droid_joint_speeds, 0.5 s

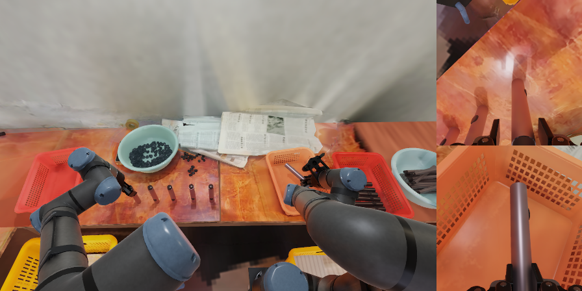R joints -109 -93 -140 -11 106 -53, 417 -456 90, 50 12 -86, 56 -80 21, 22. L joints -48 -71 -137 -61 77 -99, 363 318 122, 16 -15 -98, 64 76 -1, 44. Camera -92 -52 964, 64 -1 -77, -2 -100 0

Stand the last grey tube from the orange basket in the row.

[0.03, 0.14, 0.03, -0.13, -0.05, 0.13, 1.00, -0.12, -0.07, 0.06, -0.03, 0.15, -0.12, 0.97]
